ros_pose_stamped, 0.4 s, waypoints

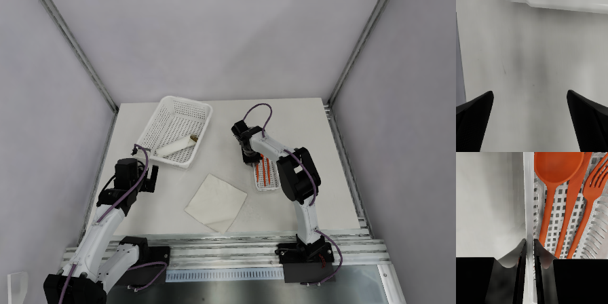R 375 -135 35, 27 -15 -95, 5 -98 17, 7. L 265 324 142, 72 15 -68, -8 -95 -29, 85. Camera -120 -27 983, 51 0 -86, -2 -100 -2
right_pose: {position: {x: 0.3752, y: -0.1354, z: 0.0347}, orientation: {x: 0.987, y: 0.037, z: 0.133, w: 0.079}}
right_gripper: {position: 0.0072}
left_pose: {position: {x: 0.2655, y: 0.3238, z: 0.1420}, orientation: {x: -0.911, y: 0.093, z: -0.384, w: 0.123}}
left_gripper: {position: 0.0848}

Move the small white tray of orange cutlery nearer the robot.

right_pose: {position: {x: 0.3324, y: -0.1675, z: 0.0762}, orientation: {x: 0.988, y: 0.032, z: 0.131, w: 0.076}}
right_gripper: {position: 0.0000}
left_pose: {position: {x: 0.2656, y: 0.3238, z: 0.1422}, orientation: {x: -0.910, y: 0.093, z: -0.384, w: 0.123}}
